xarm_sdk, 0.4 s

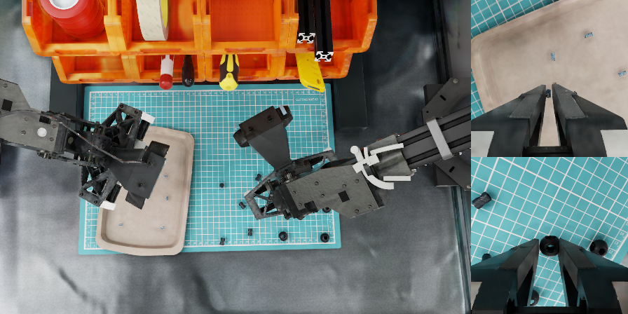R -76 -127 35, 23 -12 -97, 42 -88 20, 14. L -50 116 63, -6 -41 -91, -89 43 -14, 2. Camera -176 -5 800, 18 -4 -98, -3 -100 3
right.set_servo_cartesian([-75.6, -126.9, 35.3, 168.1, -8.6, 27.5])
right.set_gripper_position(209)
left.set_servo_cartesian([-50.2, 115.7, 63.4, -171.5, -23.1, -119.0])
left.set_gripper_position(34)

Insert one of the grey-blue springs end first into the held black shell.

right.set_servo_cartesian([-79.7, -119.6, 44.3, 172.7, -6.4, 38.2])
right.set_gripper_position(0)
left.set_servo_cartesian([-54.4, 100.9, 79.4, -169.1, -32.8, -118.3])
left.set_gripper_position(0)
